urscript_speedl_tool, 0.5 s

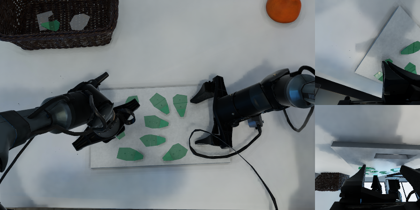R 69 825 244, -65 76 -4, 7 0 -100, 95. L -130 820 216, 4 100 3, 81 -5 59, 4. Camera 851, -3 95 32, 100 3 0

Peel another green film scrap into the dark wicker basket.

speedl(in_tool([0.000, 0.000, 0.000, 0.00, 0.00, 0.00]), a=5) # right
rq_move(13) # right
speedl(in_tool([0.034, 0.028, -0.120, -0.02, 0.06, 0.05]), a=5) # left
rq_move(255) # left
